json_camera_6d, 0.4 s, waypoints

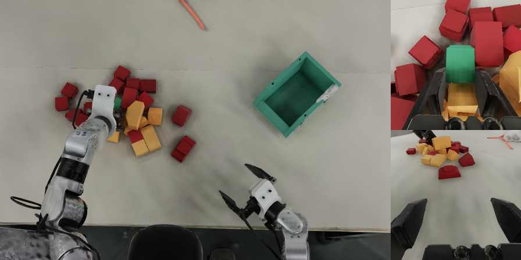R 93 119 1183, -69 -55 47, 70 -68 23, 82. L -202 -49 1260, 11 -35 93, 98 17 -5, 31. Camera 1227, 0 -27 -96
{"right": {"position": [0.093, 0.119, 1.183], "rotation": [-0.188, -0.488, -0.852, 0.700, -0.676, 0.232], "gripper": 0.082}, "left": {"position": [-0.202, -0.049, 1.260], "rotation": [0.141, -0.920, -0.365, 0.984, 0.170, -0.048], "gripper": 0.031}}

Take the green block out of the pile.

{"right": {"position": [0.093, 0.119, 1.183], "rotation": [-0.187, -0.488, -0.853, 0.699, -0.676, 0.233], "gripper": 0.082}, "left": {"position": [-0.201, -0.074, 1.178], "rotation": [0.141, -0.920, -0.367, 0.984, 0.170, -0.048], "gripper": 0.000}}
